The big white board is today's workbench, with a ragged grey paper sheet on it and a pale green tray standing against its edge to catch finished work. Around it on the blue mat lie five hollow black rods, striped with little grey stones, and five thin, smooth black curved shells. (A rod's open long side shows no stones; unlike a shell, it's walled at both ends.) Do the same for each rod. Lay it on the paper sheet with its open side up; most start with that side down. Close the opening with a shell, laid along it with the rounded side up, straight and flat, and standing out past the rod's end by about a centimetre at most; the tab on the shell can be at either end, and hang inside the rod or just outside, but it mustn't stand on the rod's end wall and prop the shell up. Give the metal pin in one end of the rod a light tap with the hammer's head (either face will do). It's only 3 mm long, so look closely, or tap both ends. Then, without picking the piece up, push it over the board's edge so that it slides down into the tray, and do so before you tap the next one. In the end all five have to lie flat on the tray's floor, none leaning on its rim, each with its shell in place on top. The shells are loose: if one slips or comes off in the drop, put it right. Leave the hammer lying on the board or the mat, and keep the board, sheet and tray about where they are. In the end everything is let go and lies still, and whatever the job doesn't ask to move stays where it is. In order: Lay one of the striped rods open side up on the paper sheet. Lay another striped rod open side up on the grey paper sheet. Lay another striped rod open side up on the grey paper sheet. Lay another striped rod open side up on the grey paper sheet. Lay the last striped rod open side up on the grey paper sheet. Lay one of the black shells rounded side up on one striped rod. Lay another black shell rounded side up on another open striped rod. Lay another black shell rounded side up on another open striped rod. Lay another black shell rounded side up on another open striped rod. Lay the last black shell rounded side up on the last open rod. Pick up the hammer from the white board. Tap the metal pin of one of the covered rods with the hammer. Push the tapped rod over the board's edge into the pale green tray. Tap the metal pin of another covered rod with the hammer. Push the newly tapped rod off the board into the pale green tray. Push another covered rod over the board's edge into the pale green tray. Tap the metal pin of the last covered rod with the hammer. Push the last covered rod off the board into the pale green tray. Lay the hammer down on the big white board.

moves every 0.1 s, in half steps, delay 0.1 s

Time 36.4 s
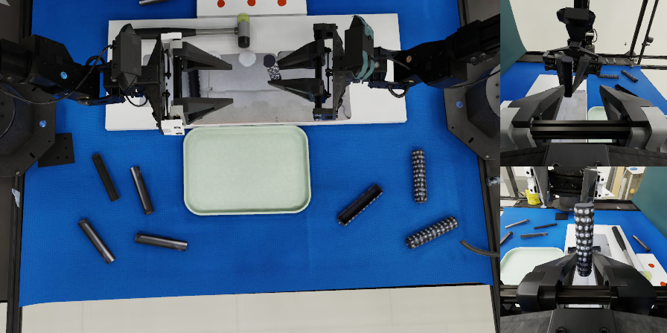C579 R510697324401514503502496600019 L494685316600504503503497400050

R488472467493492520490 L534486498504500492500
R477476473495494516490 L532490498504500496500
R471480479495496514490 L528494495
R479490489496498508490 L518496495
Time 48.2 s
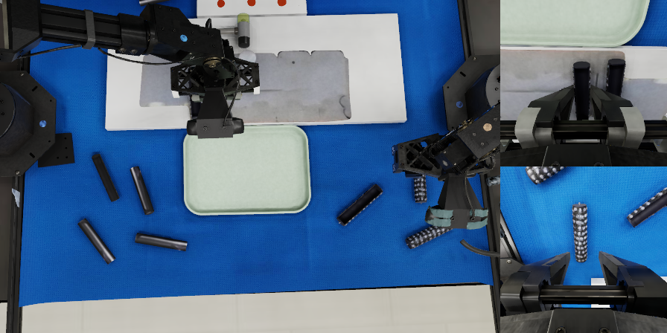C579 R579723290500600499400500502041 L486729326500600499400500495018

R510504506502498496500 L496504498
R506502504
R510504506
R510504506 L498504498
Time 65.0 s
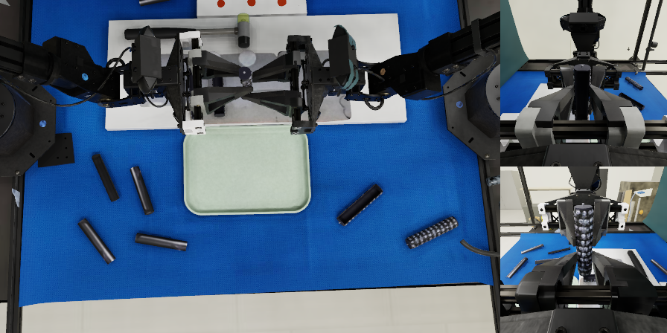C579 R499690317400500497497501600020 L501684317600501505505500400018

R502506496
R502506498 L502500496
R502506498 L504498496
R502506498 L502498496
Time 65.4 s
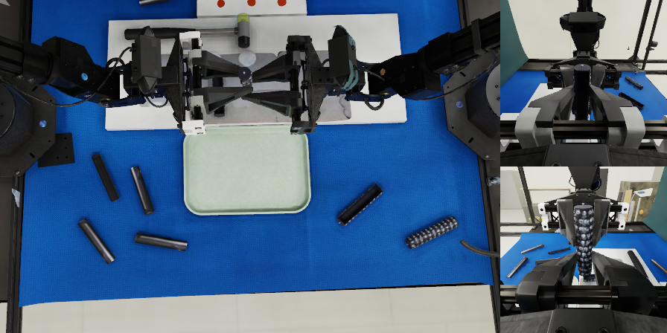C579 R499690317400500497497501600020 L501684316600501505505500400018

R502506498 L504500496
R502506496 L502498496
R502506498 L502498496
R502504498 L504500496
R502506498 L502498496
R502504498 L504498496
R502504498 L504496496
R502504498 L502498496
R502506498 L502498496
R502504498 L504496498
R502504498 L502498496
R502506498 L502498496
R502506498 L502498496
R502506498 L502498496
R502506498 L504496496
R502506498 L502498496
R502504498 L502496498
L502496496
R502504498 L504496496
R502504498 L504496496
R502504498 L502496496
R502504500500500498523 L502496496
R502504498500500498523 L504496496
R502502498500500498516 L502496496
L504498496
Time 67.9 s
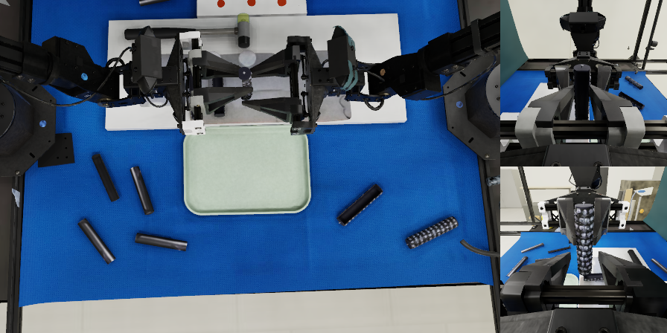C579 R499691317400501497497501600040 L501684316600501505505500400018

L504498496
L502496496
L502496496
L504498496
L504498496
R520492497500498502500 L484500499498500500490
R540488494500498504500 L466504502496500504490
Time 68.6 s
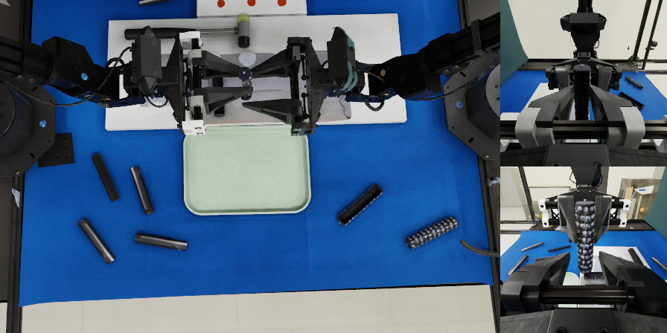C579 R500691316400502496496500600041 L501684316600501505505499400018

R559500485496496498500 L466516504489498512490
R569512475494492492500 L478528507483498517490
R563520475495492488500 L486532505483498517490
R548528462493490480500 L502536508483496519490
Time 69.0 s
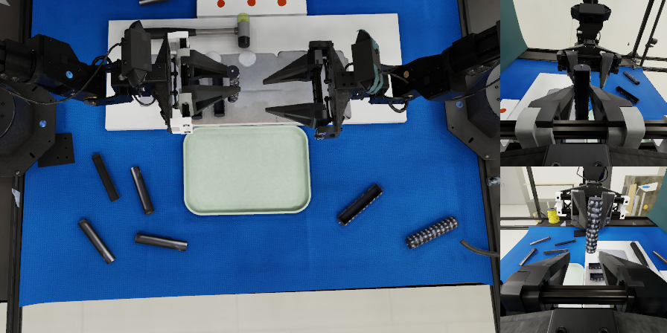C579 R509692314400504494494502600041 L496686317599508506507492401018

R537542448491488472500 L514540509479496523490
R524536451493488476500 L518530507483496517490
R513534447493488476500 L522530509483496517490
R503532438491486474500 L526530509479494519490
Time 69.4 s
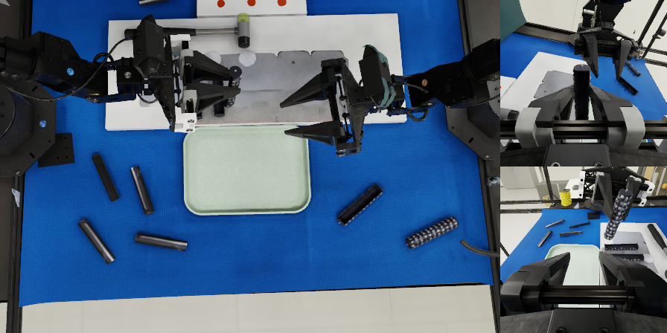C579 R516697306403518486487506599041 L496692319597522507511481403018

R501524446493488480500 L524524509485496515490
R503520444495488478500 L522526507485496517490
R507524440495486474500 L526526507483494519490
R507520446495488478500 L524520507487494515490
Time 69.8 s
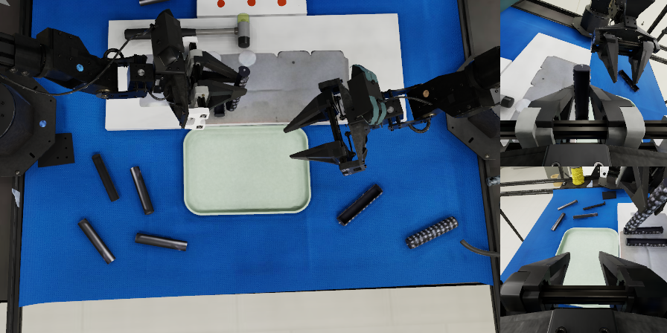C579 R517702297407530479482511598041 L498697320595532507517472405018

R513520445497488476500 L524522507485494515490
R519520439497488472500 L523526511481492519490
R516516449497490478500 L521522511487494515490
R521514447499490476500 L521522511487492517490
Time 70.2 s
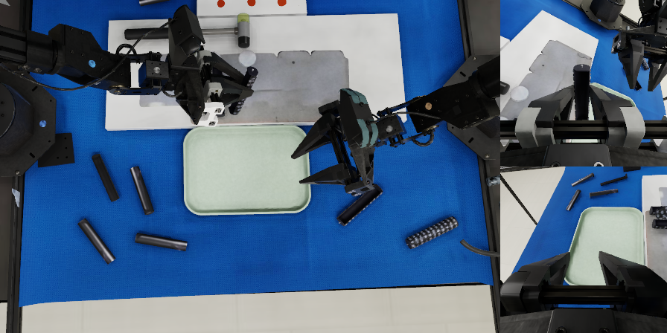C579 R522708286417547470476517596041 L501702321589545508527463411018

R529518443501488472500 L521522511483490519490
R522512451501490478500 L520516509487492515490
R530510451503490476500 L519518511487490515490
R539510448503490472500 L521522511485488517490
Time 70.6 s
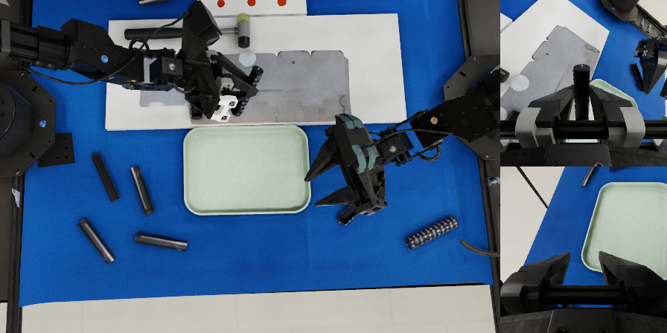C579 R528712277427560466472520594041 L502706323582556508537458417018

R532506456501492476500 L520516509487492513490
R538504458505490476500 L517518511487490515490
R546504456507490472500 L519518513487488519490
R542502460507490478500 L515514513489490517490
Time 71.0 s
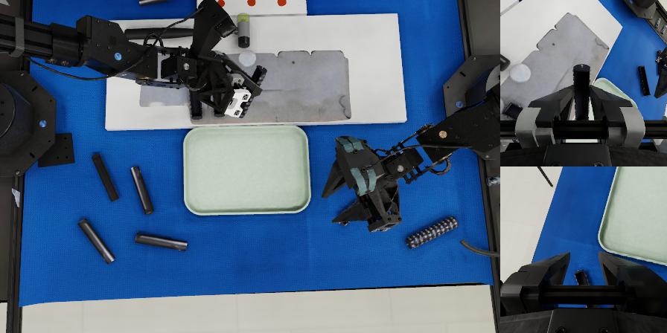C579 R536714270441572465471522593041 L504711324575566509549454426018

R548502462507490476500 L517514513485490517490
R556500465509490472500 L515518515481484519490
R539498472507492480500 L513512513485486513490
R543496474509494480500 L513510513487486513490
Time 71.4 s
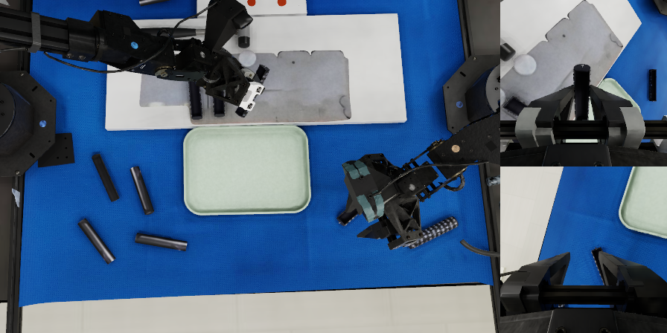C579 R546716264456583466468521592041 L505714326565576508561454435018

R551496476511494479500 L513512513485484517490
R563496475515490477500 L509518514485480523490
R567496477515490477500 L507516518485478525490
R563494485515492477500 L505516518487478525490
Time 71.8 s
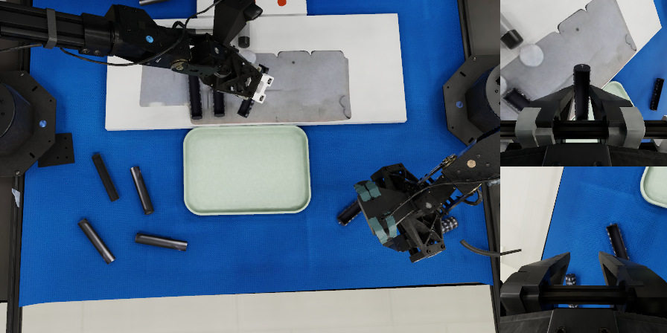C579 R557717261470591471466519592041 L505718327554584506574457448018

R561494489517492479500 L505514518487478525490
R556496493517494481500 L503512518487476525490
R554496495517494483500 L499510518487476525490
R550500496517494483500 L497508518489476525490
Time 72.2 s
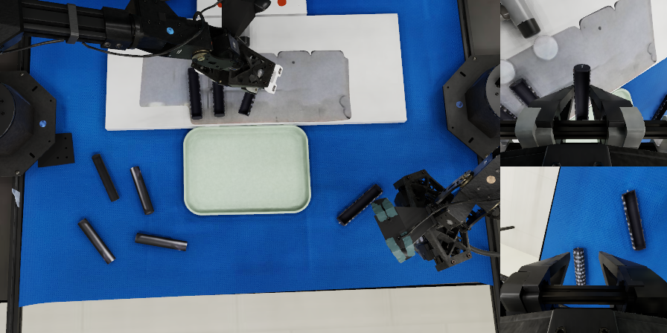C579 R569717260484597480464513592041 L503721329538593504587466464018

R546504500519494483500 L495510518491476526490
R544506502519496485500 L493508516491474526490
R540506502517498487500 L493508516493474526490
R536506502515496489500 L493508516493474526490
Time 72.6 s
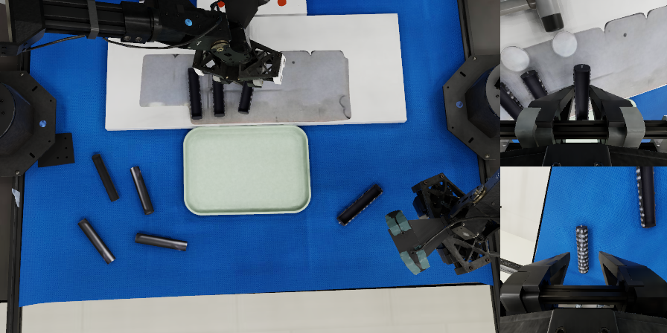C579 R577717261493599489461508592041 L501723331523597502595478480018

R532508504514496491500 L489510517493474528490
R530514507514498491500 L491510516495478522490
R526518509512500493500 L493510514497482518490
R516516509510500494500 L500506510500490510490
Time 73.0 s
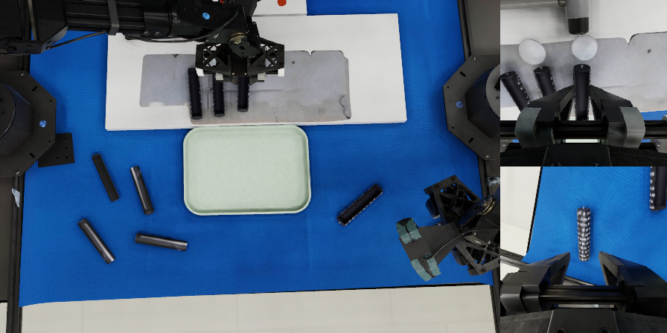C579 R585719262500600498459502591041 L498726333505600498600495498018

R512518507508500496500 L506506508502496504490
R510522506506502496500 L508508508
R508524504 L510504508
R504522504 L510500508
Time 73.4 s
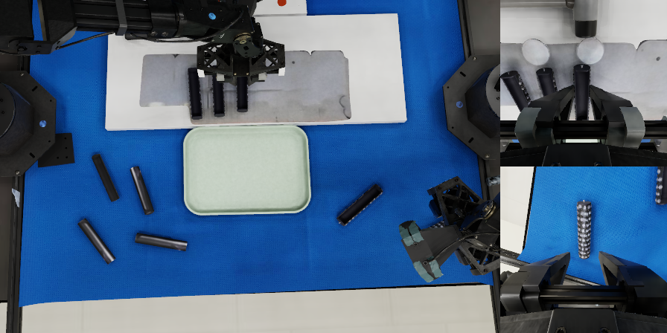C579 R587721263502600501458500591041 L497728333501600498600499502018

R500514502 L506500504
R502510504 L502500498502500500490
R500508502 L502502498
R496504500502500500500
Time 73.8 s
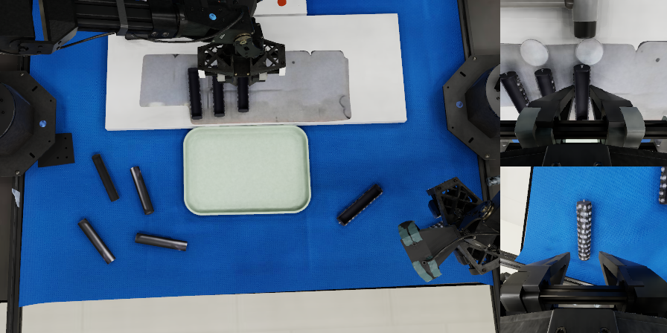C579 R587723263502600501458500591041 L498728333501600498600499502018

R490500498502500502500
R492500498
R492500496
R492500496
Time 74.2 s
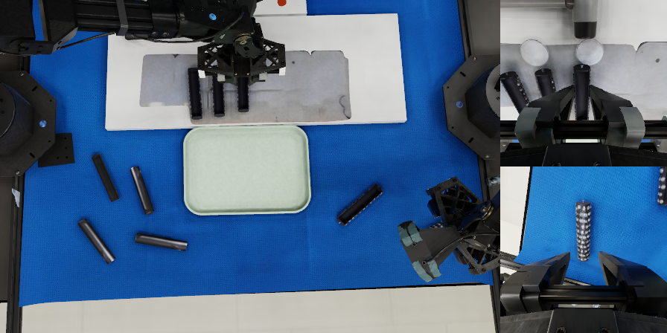C579 R587723263502600501458500591041 L498728333501600498600499503018

R494500498
R494500496 L504498498
R494500496 L504498498
R494500498 L504498498
R494500496 L504498498
R494500496 L504498500
R494500496 L504496498
R494500498 L504498498
R494500498 L504498498
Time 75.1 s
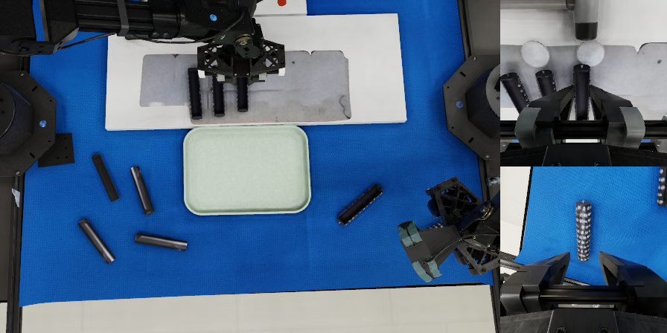C579 R586723263501600501457500591041 L497729333500600499600500502018

R494500498 L504498498
R496500498 L504496498
R496500498
R496502500 L504496498
R496500498 L504496498
R496500498 L504496498
hold
R496500498
R496500498 L504496498
L504496498
hold
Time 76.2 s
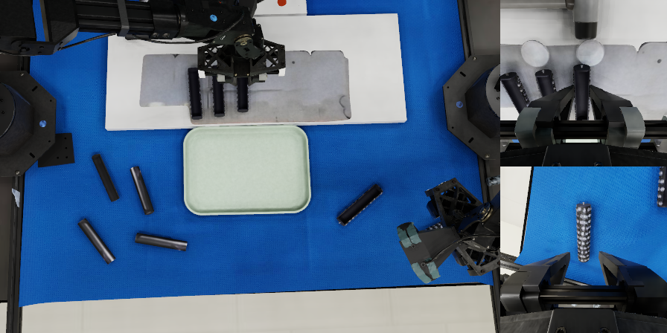C579 R586723263501600502458499591041 L497729333500600499600500502018

hold
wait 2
R506514504 L502498502500500500516
R514528505 L500500502500500500516
R518536509 L500500502500500500512
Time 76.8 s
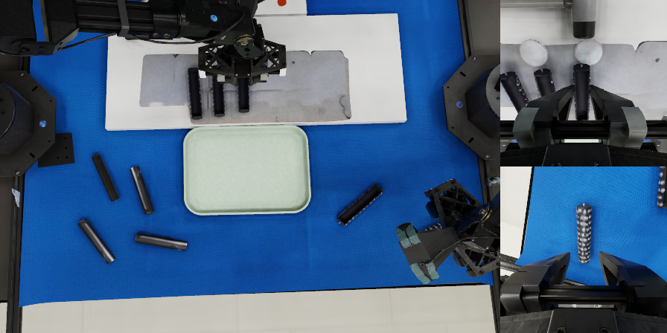C579 R586723262501600501458499591041 L498728333501600499600499502021

R518536509
R516534509
R514532507
R512530507 L502482496500500498500
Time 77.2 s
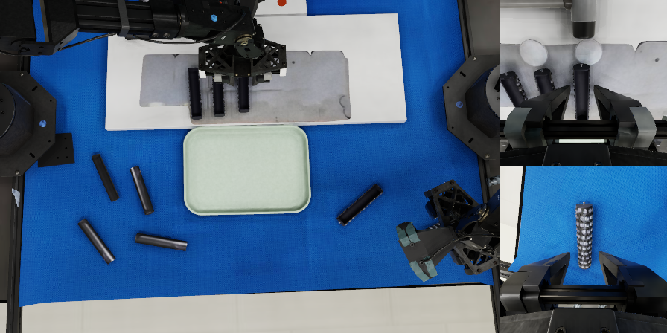C579 R587729263501600501459499591041 L498728333501600499600499502032

R512528511 L507460488500502496500
R510522508 L507448484
R510520508 L507442482
R512516511 L503452480
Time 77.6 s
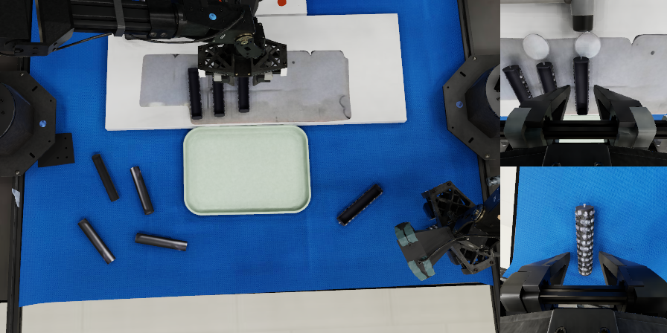C579 R588732263500600501459500591041 L498725332501600499600499501032

R512512511 L505458480
R512508511 L505468486
R510504508 L503474486
R508502506 L503474486
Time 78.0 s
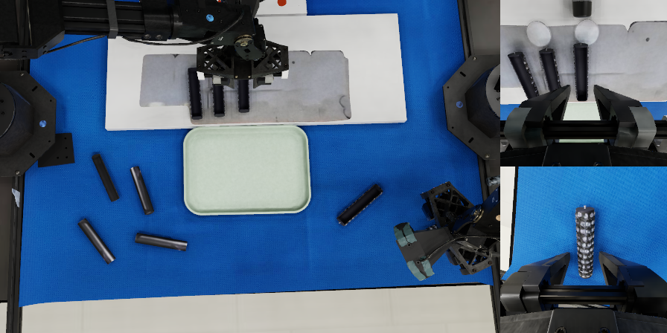C579 R587733262500600500459500591041 L498720329501600499600499501032

R508500502500498498500 L501474484
R506500504 L503478488
R506500502 L504484496
R506500504 L504486498
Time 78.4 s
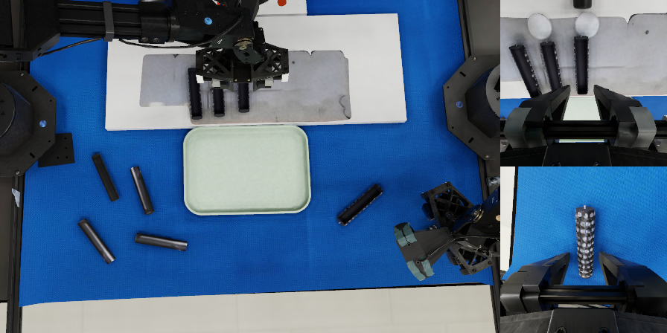C579 R587733262500600500459500591041 L498718327501600499600499501032

R506500504 L500494500500498498500
R506500502 L500498502498498500500
R506500504 L496504502
R506500504 L496506504
R506500504 L496506504
